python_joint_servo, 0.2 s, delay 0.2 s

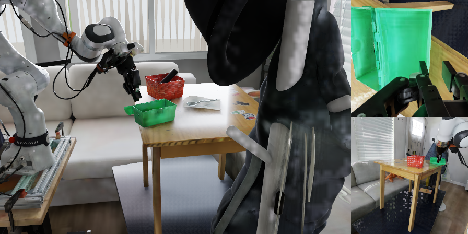R joints -14 -34 31 -155 -31 133 6, 418 1 53, 32 -56 -76, -37 67 -65, 24. Camera 484 -1229 472, 6 92 -38, 100 -7 0
arm.servo_j([-0.238, -0.586, 0.532, -2.708, -0.544, 2.326, 0.102])
arm.gripper.move(0.024)

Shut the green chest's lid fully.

arm.servo_j([-0.315, -0.510, 0.539, -2.715, -0.627, 2.409, 0.150])
arm.gripper.move(0.019)
